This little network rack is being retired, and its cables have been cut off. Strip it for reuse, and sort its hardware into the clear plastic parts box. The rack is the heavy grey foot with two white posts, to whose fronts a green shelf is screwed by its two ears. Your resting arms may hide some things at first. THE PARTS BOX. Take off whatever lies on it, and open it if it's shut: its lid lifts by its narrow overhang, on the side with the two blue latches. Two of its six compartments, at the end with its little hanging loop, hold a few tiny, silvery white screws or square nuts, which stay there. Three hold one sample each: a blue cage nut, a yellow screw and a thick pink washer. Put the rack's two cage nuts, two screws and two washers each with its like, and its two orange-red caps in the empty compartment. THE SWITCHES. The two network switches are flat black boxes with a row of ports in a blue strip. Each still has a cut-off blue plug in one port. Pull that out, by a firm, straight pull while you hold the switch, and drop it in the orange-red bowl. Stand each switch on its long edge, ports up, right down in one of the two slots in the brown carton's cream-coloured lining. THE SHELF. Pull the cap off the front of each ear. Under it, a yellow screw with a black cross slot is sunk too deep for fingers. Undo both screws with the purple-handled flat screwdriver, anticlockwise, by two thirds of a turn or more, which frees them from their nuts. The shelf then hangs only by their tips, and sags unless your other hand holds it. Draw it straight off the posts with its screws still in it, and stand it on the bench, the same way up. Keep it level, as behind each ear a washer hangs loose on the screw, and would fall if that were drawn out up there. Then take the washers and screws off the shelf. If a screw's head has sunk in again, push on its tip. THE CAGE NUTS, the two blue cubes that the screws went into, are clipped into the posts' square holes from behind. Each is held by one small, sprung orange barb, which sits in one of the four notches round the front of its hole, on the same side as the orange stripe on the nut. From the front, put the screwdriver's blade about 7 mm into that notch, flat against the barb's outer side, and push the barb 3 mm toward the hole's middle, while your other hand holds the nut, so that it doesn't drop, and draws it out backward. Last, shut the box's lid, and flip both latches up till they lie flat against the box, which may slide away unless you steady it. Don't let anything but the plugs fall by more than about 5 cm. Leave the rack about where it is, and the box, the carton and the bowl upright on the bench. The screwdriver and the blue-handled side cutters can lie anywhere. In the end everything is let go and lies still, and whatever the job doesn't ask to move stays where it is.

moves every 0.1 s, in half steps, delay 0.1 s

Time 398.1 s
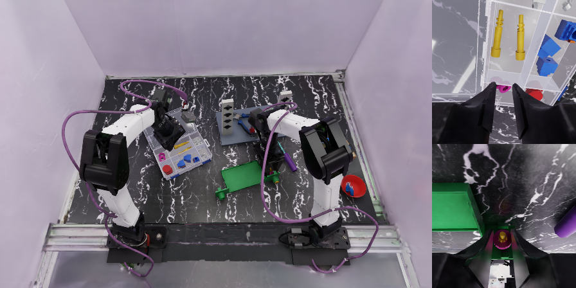C559 R546731354507598481595499532025 L450719378525596515563496422022

R485504543505498504490 L473462517506460461500
R485504543505498504490 L476472515507458458500
R487504544504498502490 L479476516507458458500
R493502542507498503490 L480476520509458459500
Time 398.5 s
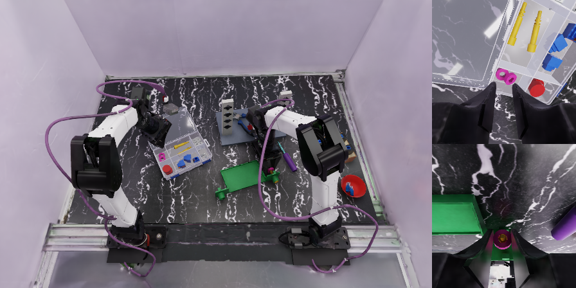C559 R545731358508598482595498532025 L442717379536591521576485437022

R498502542509498504490 L480472524511458458500
R508500535512498504490 L479470527514458458506
R514498536514498508490 L479468527513458456506
R508498535514498508490 L479468530514458458508
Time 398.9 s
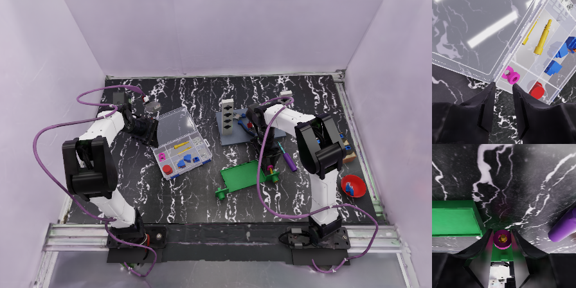C559 R545731360507598482595499532025 L436717380545584530585470456025

R503498531514498508490 L477466531514460458500
R498496527513496506490 L475466532514460458506
R497496528513496506490 L474466530514460458500
R497494528513496506490 L473466532514458458506
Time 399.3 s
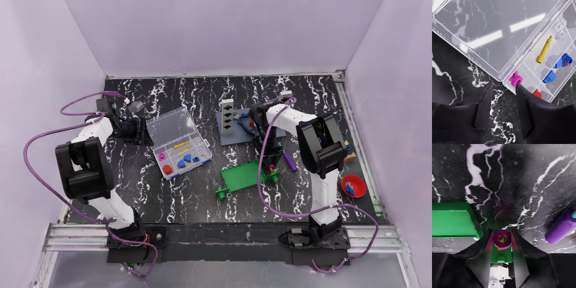C559 R546731361507598482595499531025 L430717382551575541586455475033

R497494528513496506490 L473466532515458460500
R497494525512496504490 L473468536515458460506
R498496520509498504490 L472468539516460462500
R500498514506500501490 L474474545516460462505
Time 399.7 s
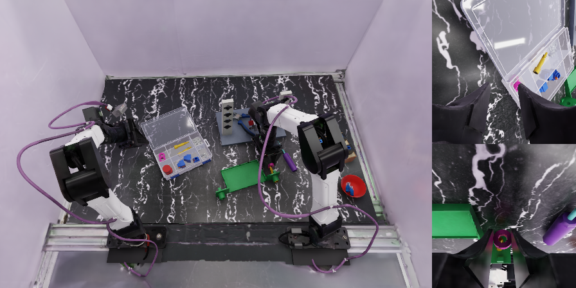C559 R546731363505599486595500533025 L424718383553566553580440494039

R500500507 L474484549516460462500
L479496553515458460505
L484506553513462461500
L489504547511470469500
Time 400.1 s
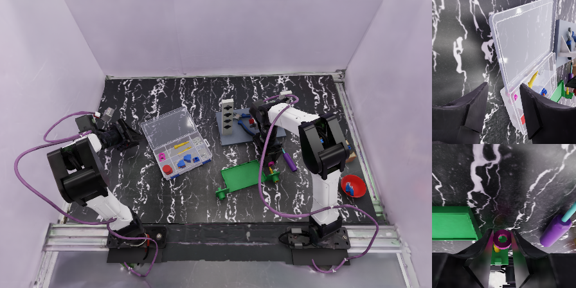C559 R546731364505599488594500533025 L420719387550556566568428509044

L489496547513474475500
L490488544514478481500
L490490540515480483500
L493494533511482484500
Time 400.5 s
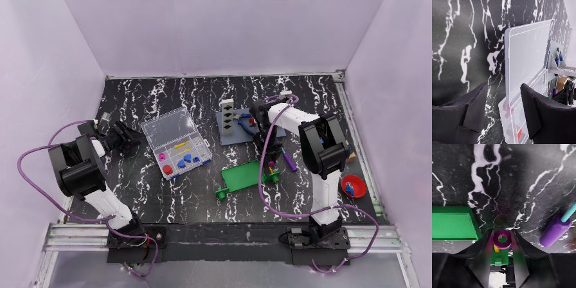C559 R546731365504599488594500533025 L419723391547549573557420517046

R500502496 L491496531512484485500
R500502496 L491494531510484486500
R500502496 L491492527511486491500
R500502496 L492492524509488492500
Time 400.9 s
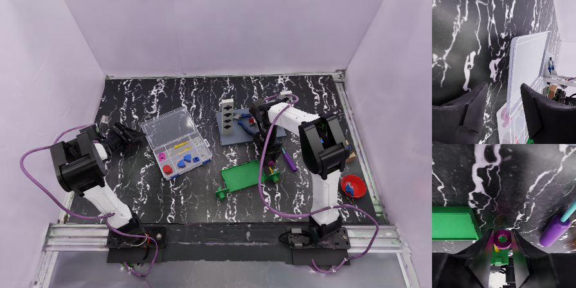C559 R546731365504599489594500533025 L419725393545545577550416521046

R500502496 L491490523508490495500
R500502496 L491490520508492497500
R500502496 L492492517506494498500
L494492513507496500500
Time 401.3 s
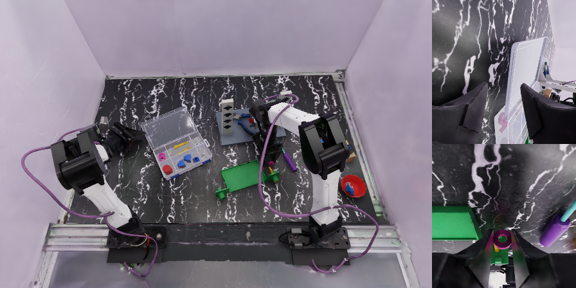C559 R546731365504599488594500533025 L419724394544543579546414521046

L494494513506496501500
L493494511506496501500
L495496510
L497498507
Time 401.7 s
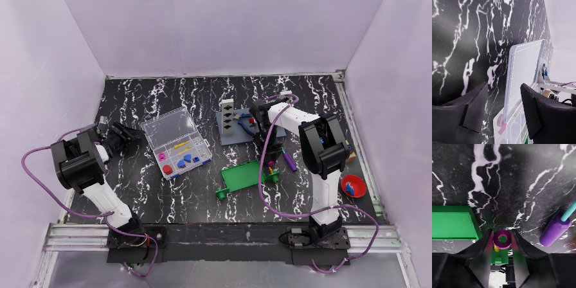C559 R546730365504599488594500533025 L418724395543541580545413520046

L498500504
hold
hold
hold
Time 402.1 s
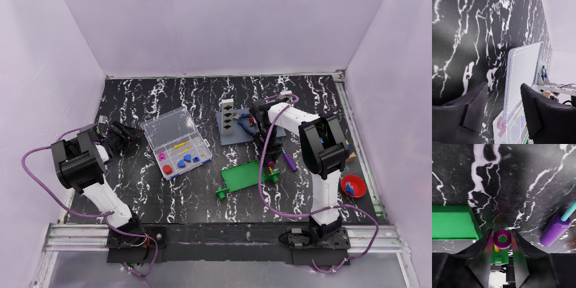C559 R546730365504599488595500533025 L418723396542540581545413520046

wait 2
R503502493
R507502489
R510502482
R512502478
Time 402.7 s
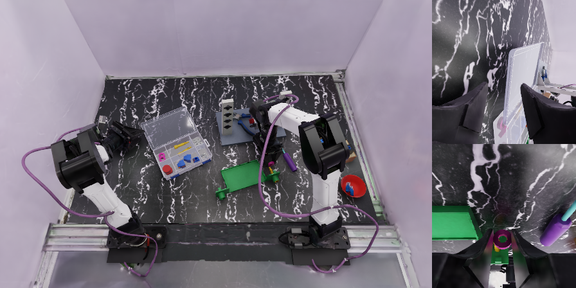C559 R546731364505599487595499532025 L418724396542540581545413520046

R509496480500498500490
R505490485
R502486489
R505486485504498502490
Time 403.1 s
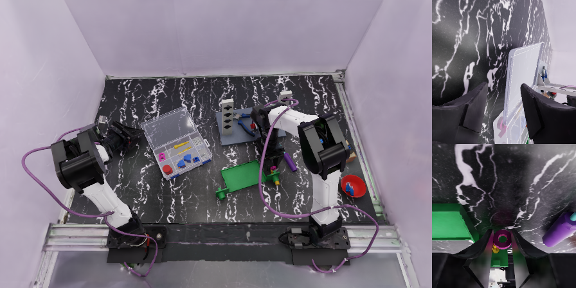C559 R548733360507598483595499532025 L418724396542540581545413520046

R505486485
R503488486504500502490
R502488489
R502486489
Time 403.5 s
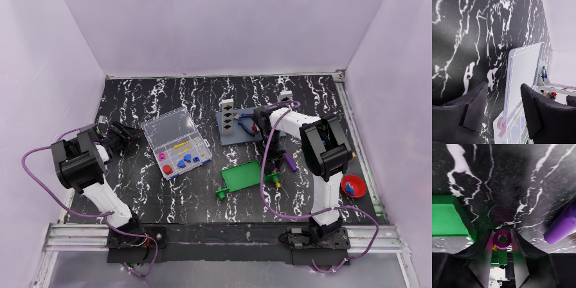C559 R549732357507598482595499532025 L418724396542540581545413520046

R502486489504500502490
R502488489
R500488493
R500488496
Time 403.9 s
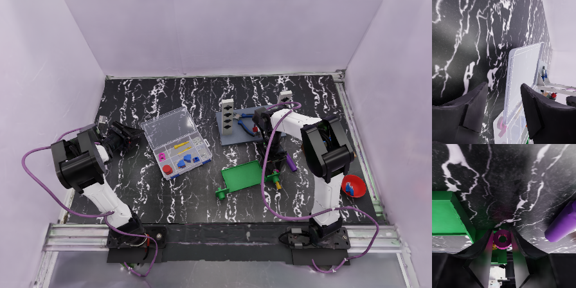C559 R550732356507598482595499532025 L418724396542541581545413520046

R500488496
R499488498
R499488498
R499488498
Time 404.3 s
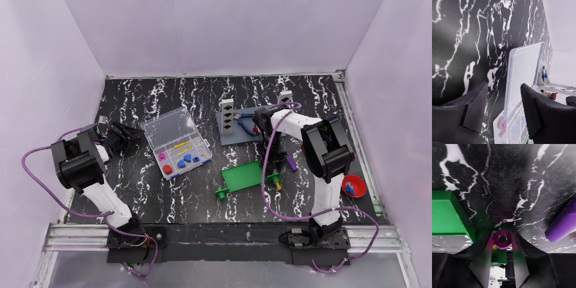C559 R550732355507598482595499532025 L418724396542541581545413520046

R499492498
hold
hold
hold
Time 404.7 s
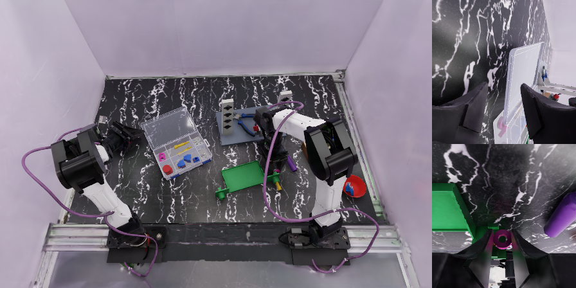C559 R550730355507599484595499532025 L418724396542541581545413520046

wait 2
R496490509504500502490
R496478519509500504490
R489442528521500508490
R482406535536498513490
R458386538543494520490
R435384539545488523490
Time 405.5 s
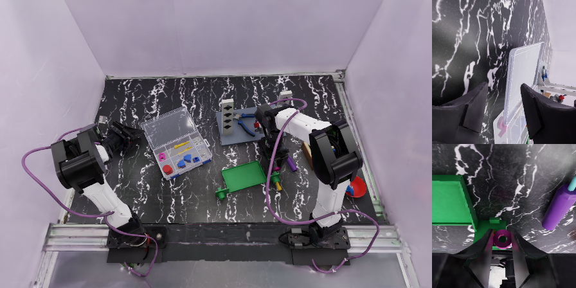C559 R549724357503600492595500532025 L418724396542541581545413520046

R415422530536478522490
R405460522526472522490
R419484518516476518490
R413488527518474522490
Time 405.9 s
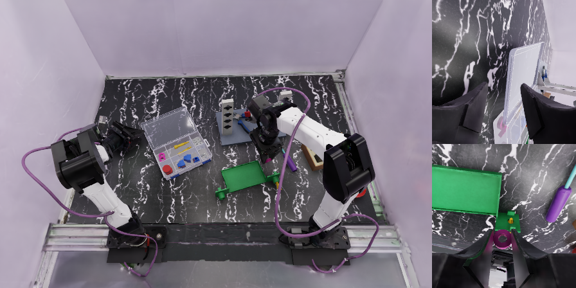C559 R538712359494599509591502542025 L418724396542541581545413520046

R403484533520470525490
R405484537520470525490
R397486535522466527490
R393490537523464528490
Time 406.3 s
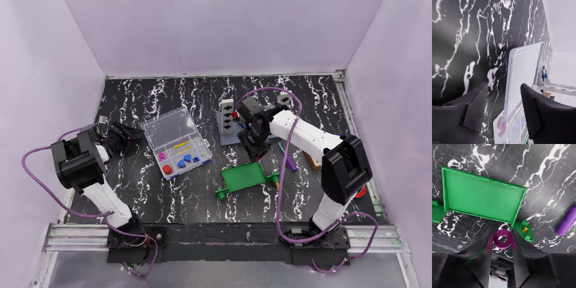C559 R527710359484598514585506553025 L418724396542541581545413520046

R401492534520468525490
R392488535522466527490
R388484536523464528490
R395486536523466528490
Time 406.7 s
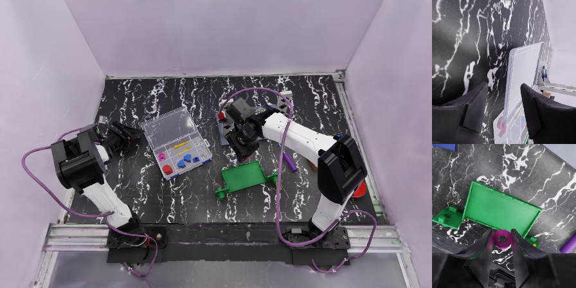C559 R516710360474595517576509565025 L418724396542541581545413520046

R390488536523464528490
R386488537523464528490
R389488537523466528490
R381490537523466528490
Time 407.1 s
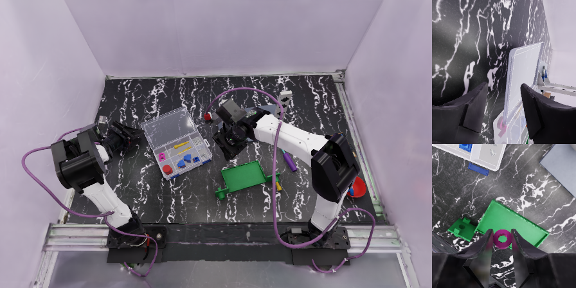C559 R504709362463591518565511575025 L418724396542541581545413520046

R380494538523468528490
R372496541523468528490
R396496537518474524490
R397494535518474524490
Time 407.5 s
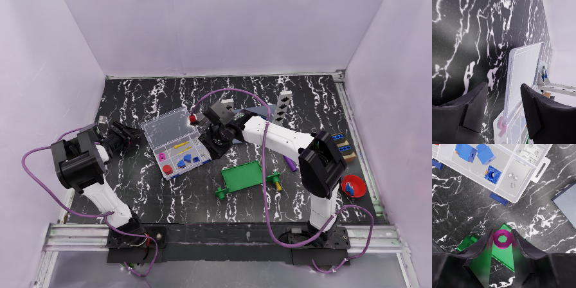C559 R491711364454587518554511584025 L418724396542541581545413520046

R394492534519474526490
R379492536523470528490
R396494530520474525490
R395496529519474523490
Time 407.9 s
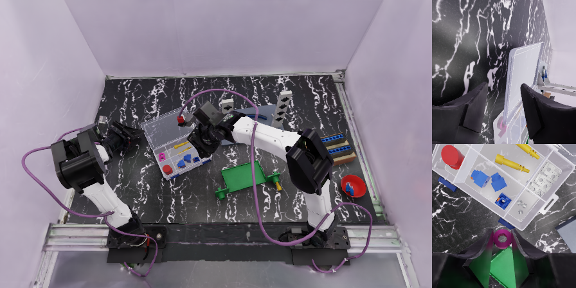C559 R479712366447583517545510589025 L418724396542541581545413520046

R393492532519474526490
R377490538521470529490
R396492530519474526490
R397494525518472524490
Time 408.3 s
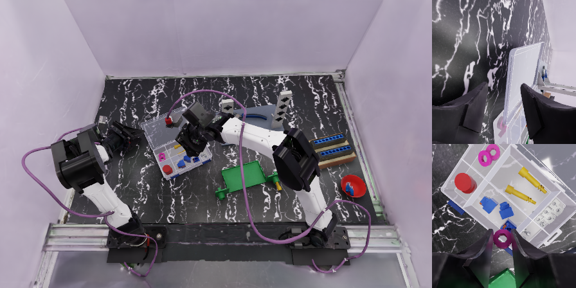C559 R467714369440578516536509593025 L418724396542541581545413520046

R399492524519472523490
R389488527522472527490
R408490523518476524490
R421494517516478521490
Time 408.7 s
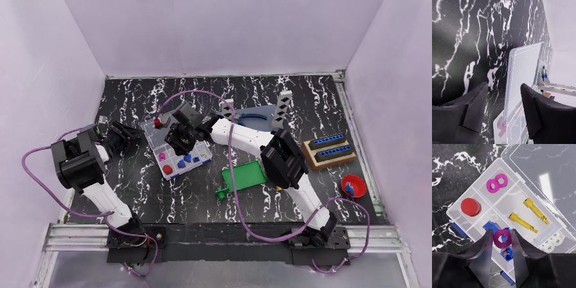C559 R456715371434574514527506596025 L418724396542541581545413520046

R429490519515480519490
R430486521516482521490
R434488518515482519490
R446490513511484517490
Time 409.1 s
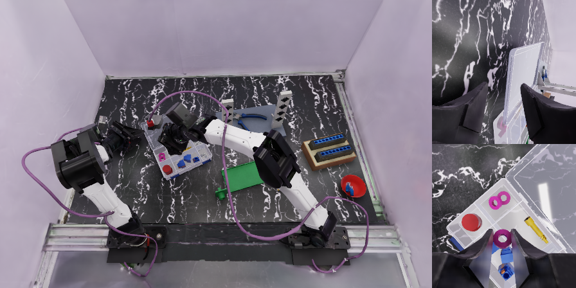C559 R450716372431571512521504598025 L418724396542541581545413520046

R449490513511486517490
R454490513510486515490
R454490513511486514490
R455490512511488514490
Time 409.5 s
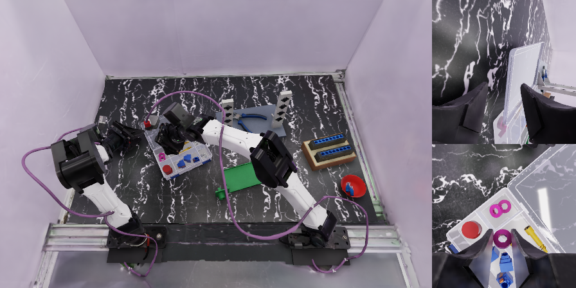C559 R446716373428569511518503598025 L418724396542541581545413520046

R459494507510488512490
R459496507509488514490
R462494507509488514490
R466494510507490512490
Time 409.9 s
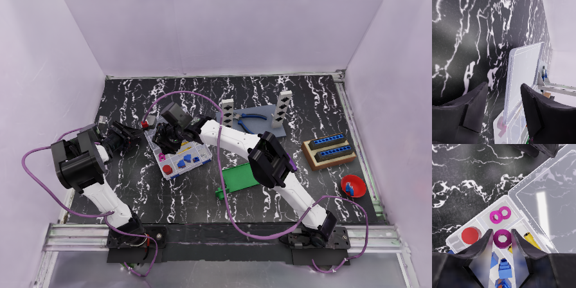C559 R444716373427568510516502599025 L418724396542541581545413520046

R470492509507490512490
R470490509507492512490
R475492509507492512490
R475492509506492510490
